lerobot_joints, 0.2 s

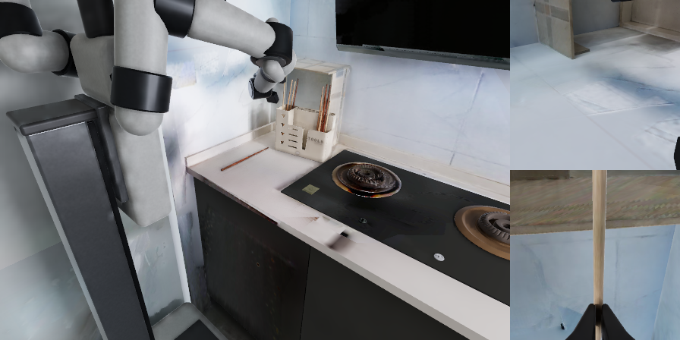R joints -73 11 -91 -73 -104 33 -51, 634 75 337, 98 16 8, -16 99 -1, 3. L joints -162 47 -126 -112 59 24 -20, 401 156 502, 79 2 -61, -61 1 -79, 89. Camera -265 -654 557, 62 61 -49, 70 -72 -1
{"right_j1.pos": -72.8, "right_j2.pos": 10.6, "right_j3.pos": -91.3, "right_j4.pos": -72.7, "right_j5.pos": -104.0, "right_j6.pos": 33.1, "right_j7.pos": -50.6, "right_grip.pos": 3, "left_j1.pos": -161.5, "left_j2.pos": 46.7, "left_j3.pos": -126.2, "left_j4.pos": -112.2, "left_j5.pos": 59.3, "left_j6.pos": 24.0, "left_j7.pos": -20.4, "left_grip.pos": 99}

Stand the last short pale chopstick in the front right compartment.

{"right_j1.pos": -67.5, "right_j2.pos": 7.1, "right_j3.pos": -92.7, "right_j4.pos": -67.3, "right_j5.pos": -107.2, "right_j6.pos": 35.4, "right_j7.pos": -51.2, "right_grip.pos": 0, "left_j1.pos": -161.5, "left_j2.pos": 46.7, "left_j3.pos": -126.2, "left_j4.pos": -112.2, "left_j5.pos": 59.3, "left_j6.pos": 24.0, "left_j7.pos": -20.4, "left_grip.pos": 99}
